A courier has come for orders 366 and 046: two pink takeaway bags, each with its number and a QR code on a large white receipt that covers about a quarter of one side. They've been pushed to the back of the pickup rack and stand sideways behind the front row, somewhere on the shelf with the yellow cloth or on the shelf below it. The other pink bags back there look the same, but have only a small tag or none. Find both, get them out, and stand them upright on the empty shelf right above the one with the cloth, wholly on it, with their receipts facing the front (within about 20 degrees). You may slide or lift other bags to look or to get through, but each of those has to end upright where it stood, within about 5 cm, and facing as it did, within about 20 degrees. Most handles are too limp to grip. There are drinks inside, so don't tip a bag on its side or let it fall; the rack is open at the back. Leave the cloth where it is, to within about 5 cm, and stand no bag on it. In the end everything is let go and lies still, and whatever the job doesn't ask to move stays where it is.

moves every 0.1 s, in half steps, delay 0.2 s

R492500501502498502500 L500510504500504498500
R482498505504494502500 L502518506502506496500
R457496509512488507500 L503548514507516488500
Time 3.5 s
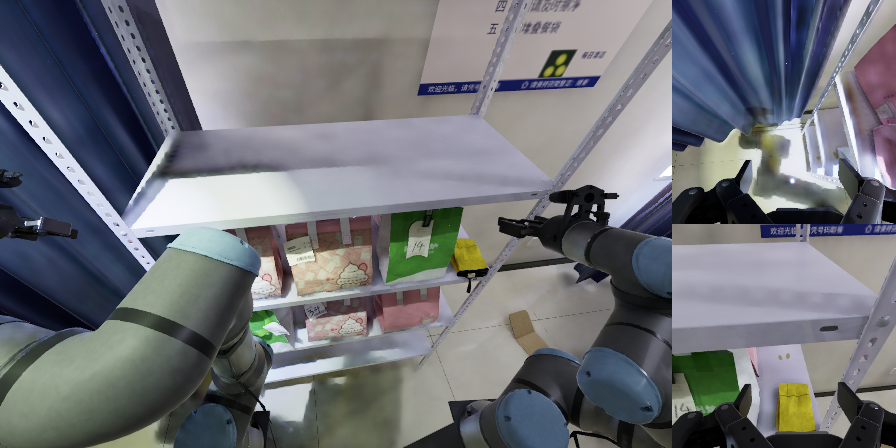C547 R613619365497554584600501503088 L338622357499587548600499503087

R433496512517480511500 L505572522509524483500
R397492515527470516500 L508612533516536473500
R369490518535462520500 L509642543520546467500
R339486514543454523500 L513672551527554462500
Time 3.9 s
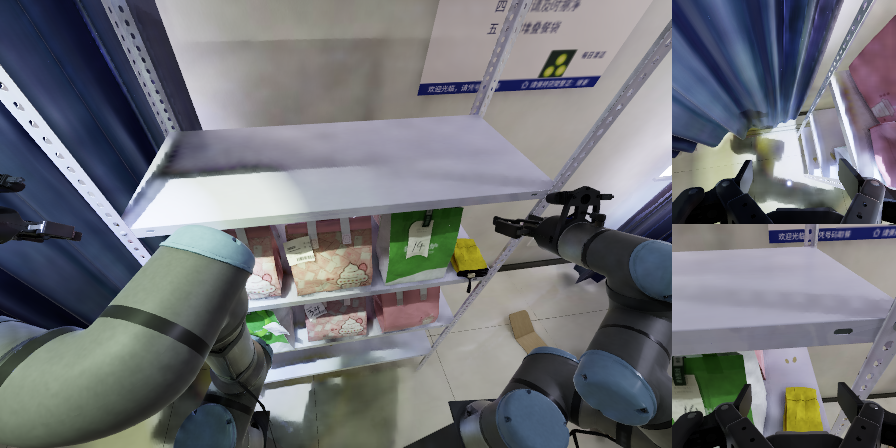C547 R608619366492550586600503508088 L339627359506586550600495497087

R321484509549448523500 L515690555531560458500
R316484498549448523500 L516702557535564458500
R316484490549450523500 L518706555539566458500
R325486483547454521500 L520710555543566461500
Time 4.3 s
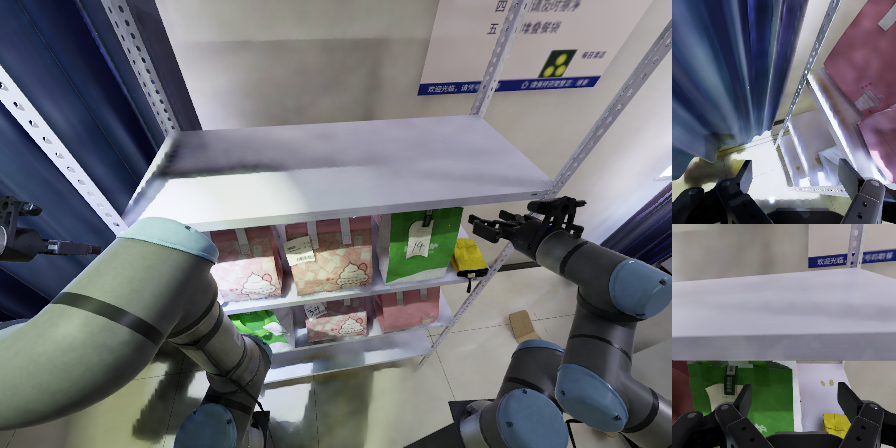C547 R587617368469531590595509529088 L340649365533577555594480471087

R333488477543458519500 L520710555546564463500
R343490472539464517460 L521710553550564465500
R350494468537468514460 L521712551552562467500
R356496467535474512460 L523710550556560468500
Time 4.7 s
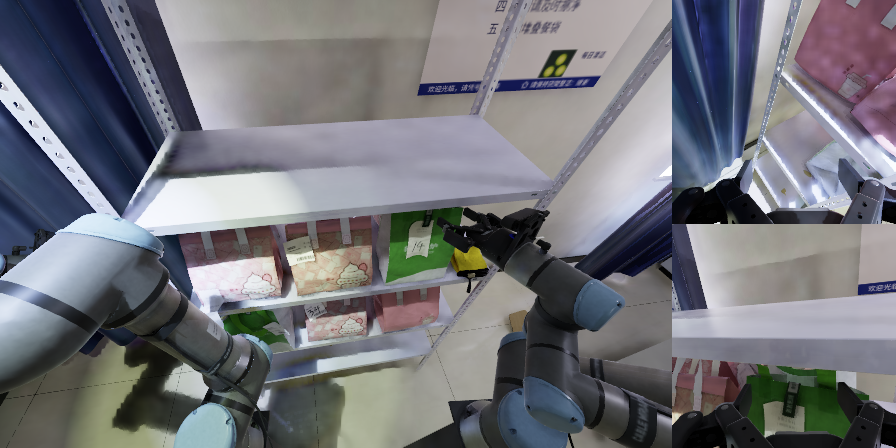C547 R566615366450510586587509549088 L342675372560560553578473443087

R360498467533478510490 L523710548560558470500
R364498469532482508465 L521698543558552472500
R366500471532486508480 L521686541558546476500
R367504477530492508492 L518660533551538479500
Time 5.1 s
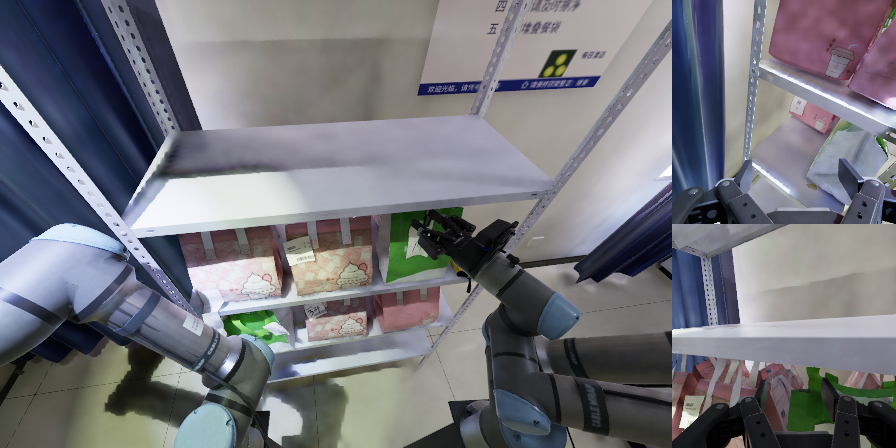C547 R548614363441495581580506559047 L344700378579539547557481420087

R367506481529496510492 L516636527545532483500
R374516492527500510500 L513604521535522486500
R380524502523502512500 L511576515525516490500
R397532513517502511500 L507548508516510493500
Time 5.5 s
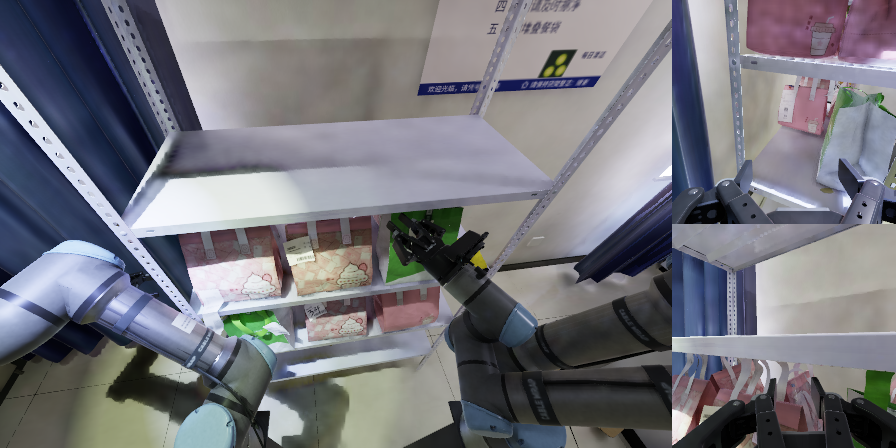C547 R532614360439483577578501562039 L346718382589522540543495410087

R411538520513504511500 L506528506508506497500
R433534520509502509500 L504516502504504498500
R451530519508502507500 L502508502
R469520514504502504500 L502504500
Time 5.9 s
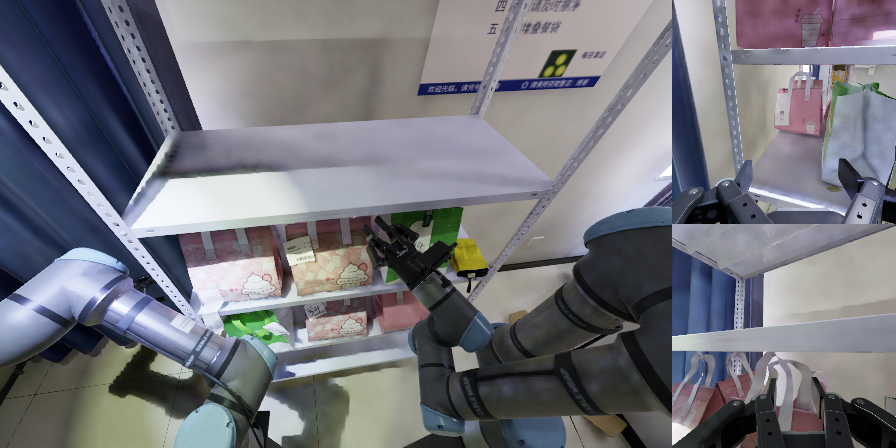C547 R520617362440475576579500562039 L347724383591518538539499408087

R481512509
R492506505
R496504504
hold
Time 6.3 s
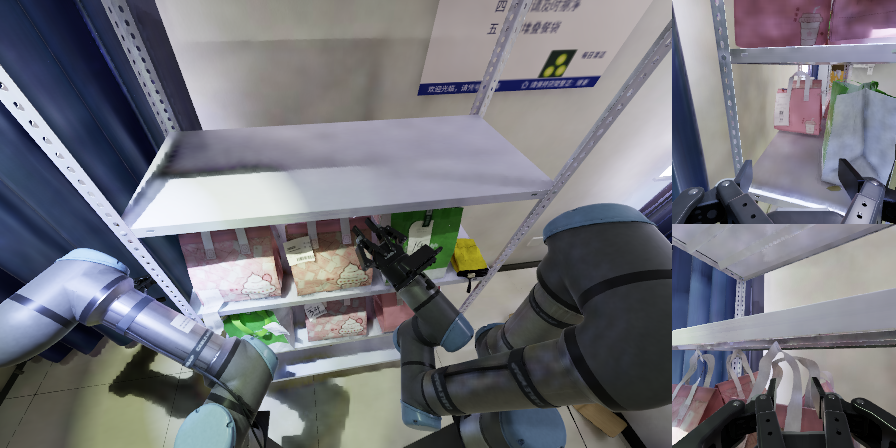C547 R516620363441473576579500561039 L347724383591517538538500408087

hold
hold
hold
hold
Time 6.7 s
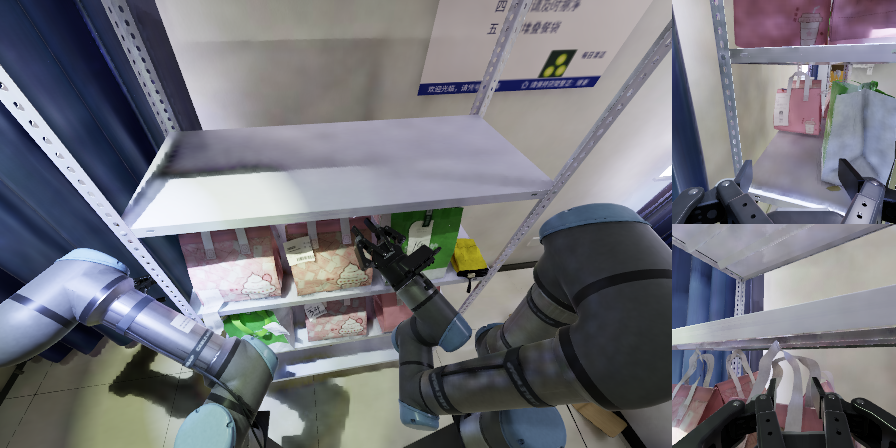C547 R516620363441473576579500561039 L347724383591517538538500408087

R498500504502498500500
R497500510
R492502526504492504500
R489502539506490506500
R483504553506486506500
R480506561506486506500
R470504564504488504500
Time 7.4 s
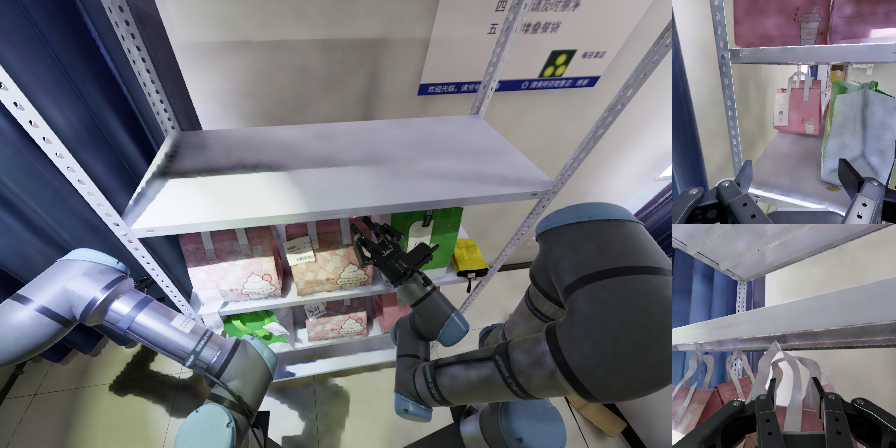C547 R515620367440470574577500563039 L347724383591517538538500408087

R464504566504490504500
R458504563502494502500
R452502563
R459502551
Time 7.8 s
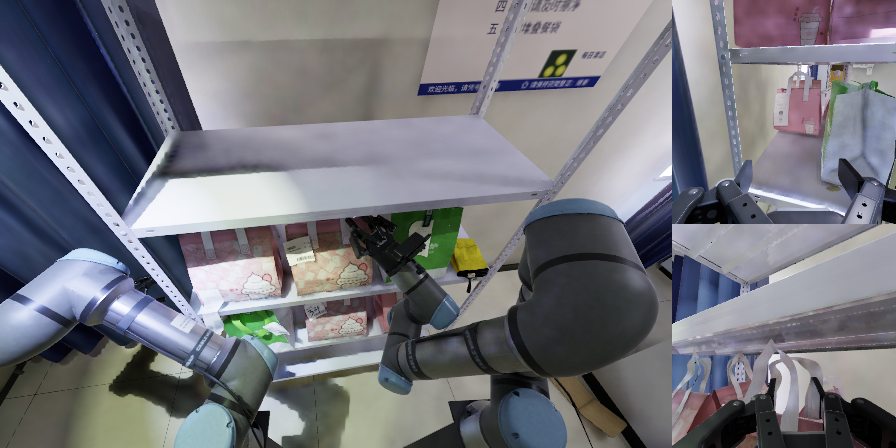C547 R512621373437468571574501567039 L347724383591517538538500408087

R465502542
R476500529500500500461
R485500517500500500461
R491500509500500500461
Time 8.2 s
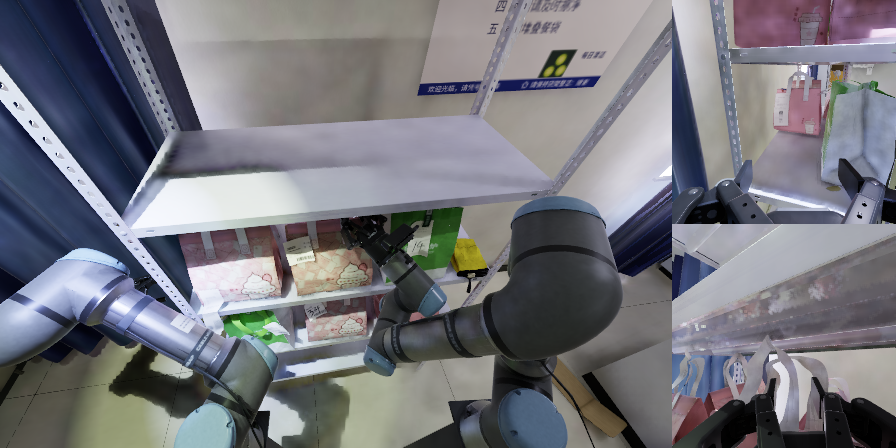C547 R506621380436467570574501567039 L347724383591517538538500408087

R496500504
R498500502500500500473
R498500502500500500488
R500502500500500500491
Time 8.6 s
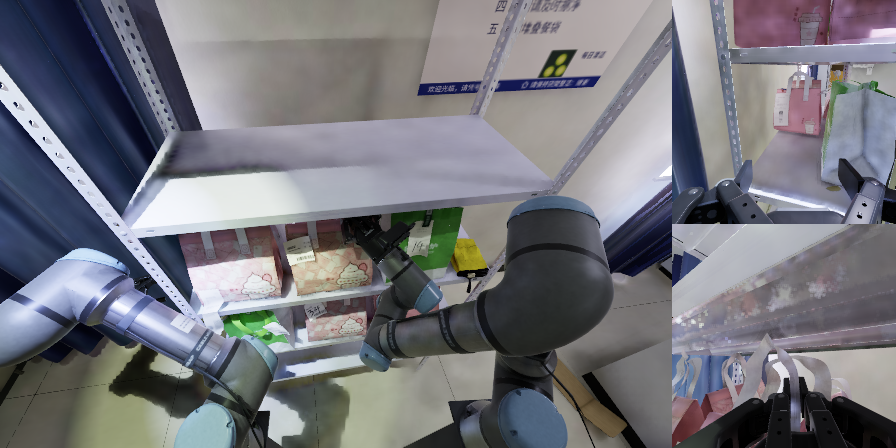C547 R505621382436467570574501567011 L347724383591517538538500408087

R500502500500500500492
R500500500500500500493
R500498498500500500493
R500494498
R500492498
R500492498
R502492498
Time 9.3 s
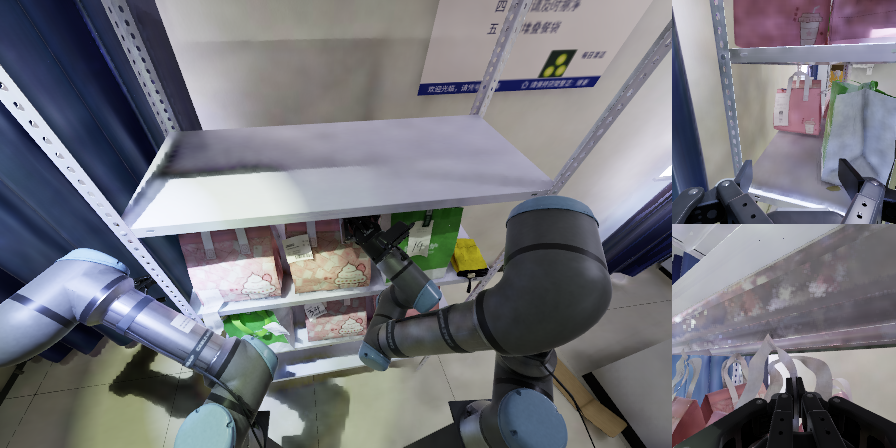C547 R505621382436467570574501568007 L347724383591517538538500408087

R502494498
R502494498
R502496498
R502496498
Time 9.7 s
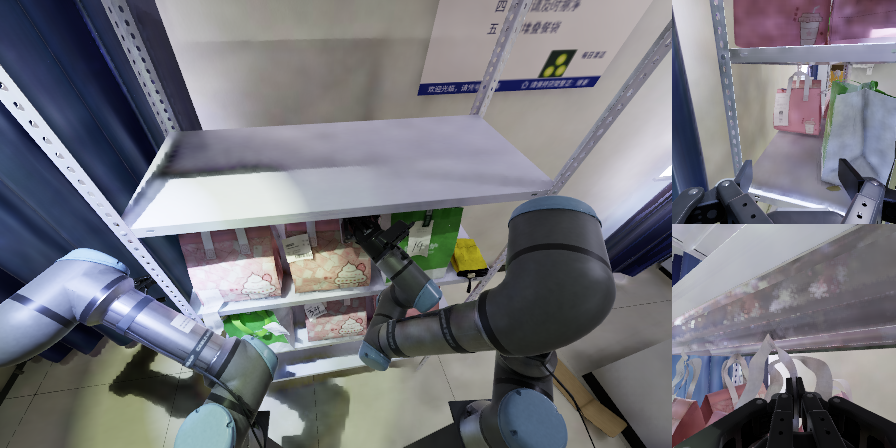C547 R505620382436467570574501568007 L347724383591517538538500408087

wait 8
R501500492
R501500484
R502498462
R504496440500498498494
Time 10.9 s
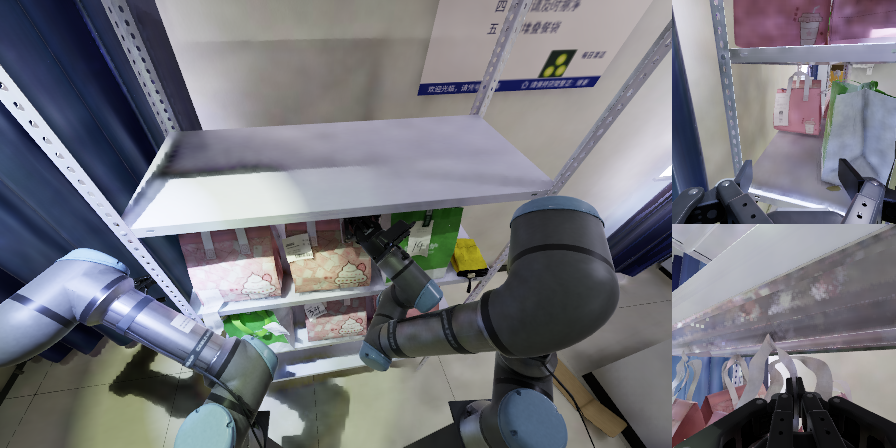C547 R505620381436467570574501567007 L347724383591517538538500408087

R507494416
R509494398500494498494
R509494386500494500494
R510494378500492500494
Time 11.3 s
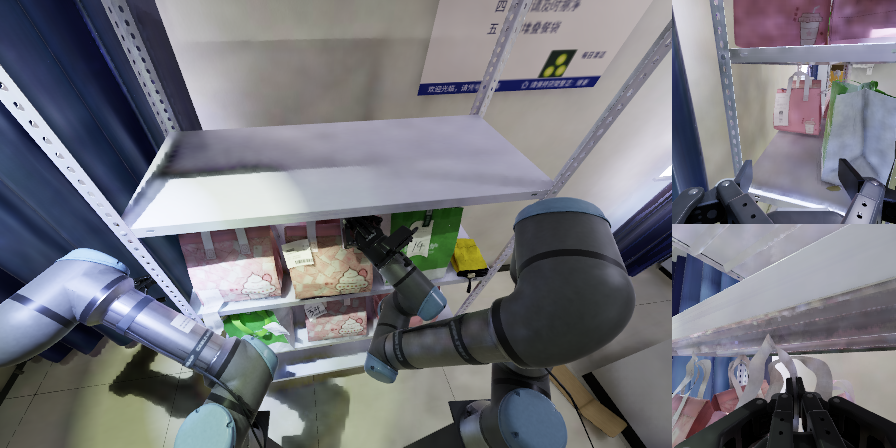C547 R506619373436468569573500568007 L347724383591517538538500408087

R506494374500490500494
R504494372500488498494
R496482373500484498494
R488472377502482498494
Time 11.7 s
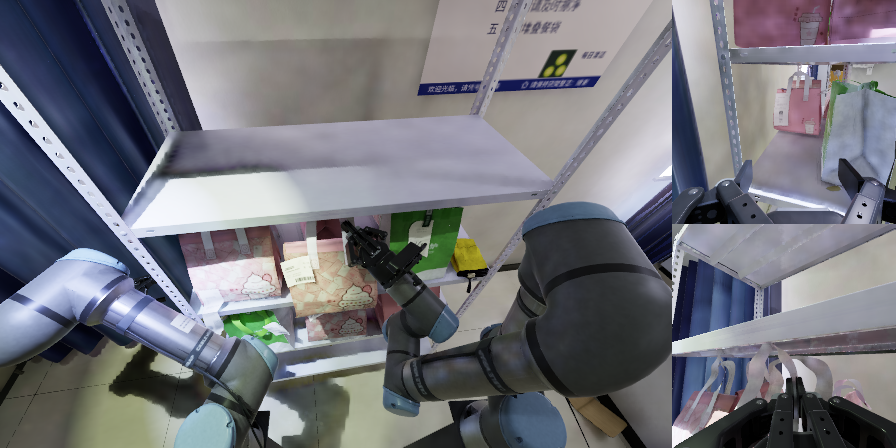C547 R507618358433468567571500571007 L347724383591517538538500408087

R477446386502478498494
R467422392502476498494
R454388401502474500494
R446358410500474500494
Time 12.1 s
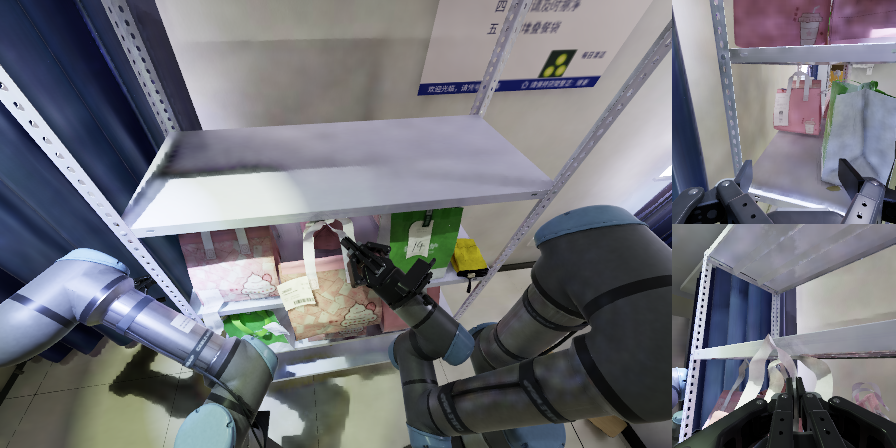C547 R505614344428468561565499576007 L347724383591517538538500408087

R441332422500474500494
R438316432500476500494
R440304442500476500494
R439298450500478500494
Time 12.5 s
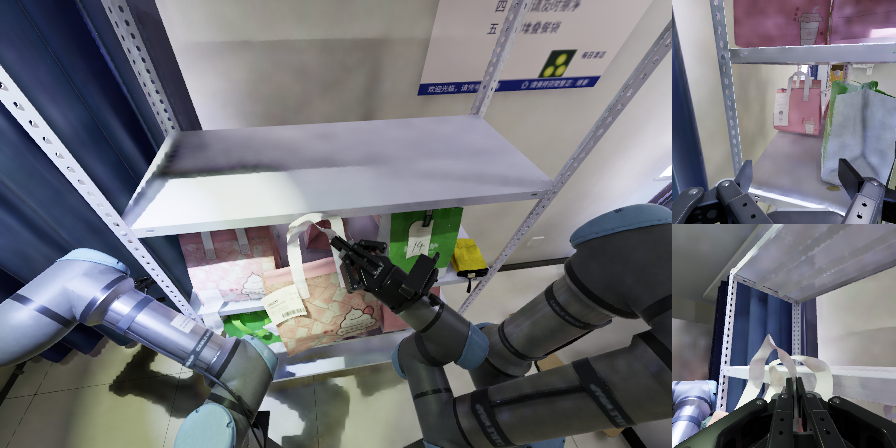C547 R498597333422468553557499582007 L347724383591517538538500408087

R441292456500480502494
R442290462500480502494
R442288470500484500494
R444288474500484500494
